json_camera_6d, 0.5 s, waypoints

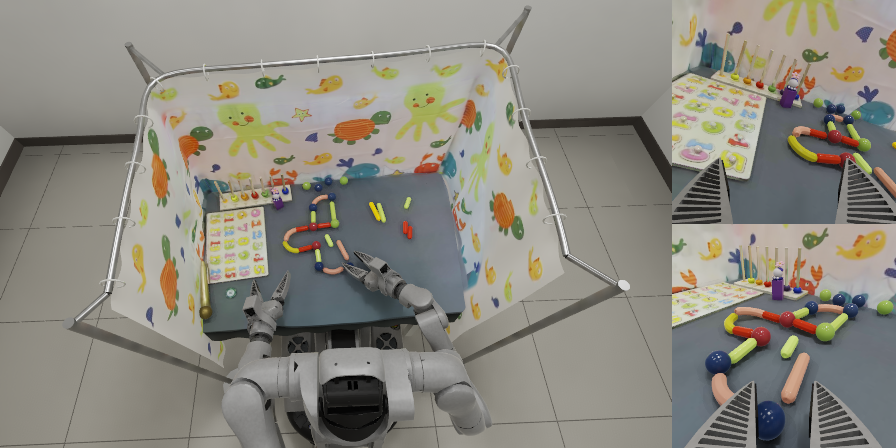R 57 134 1352, -63 -33 70, 70 -63 33, 54. L -225 191 1265, 0 -63 77, 93 -28 -23, 119. Camera 1296, -1 -48 -88
{"right": {"position": [0.057, 0.134, 1.352], "rotation": [-0.335, -0.700, -0.631, 0.702, -0.632, 0.329], "gripper": 0.054}, "left": {"position": [-0.225, 0.191, 1.265], "rotation": [-0.359, -0.723, -0.590, 0.933, -0.278, -0.227], "gripper": 0.119}}

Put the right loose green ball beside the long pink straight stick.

{"right": {"position": [0.047, -0.037, 1.422], "rotation": [-0.178, -0.765, -0.619, 0.911, -0.366, 0.190], "gripper": 0.056}, "left": {"position": [-0.225, 0.191, 1.265], "rotation": [-0.359, -0.723, -0.590, 0.933, -0.278, -0.227], "gripper": 0.119}}
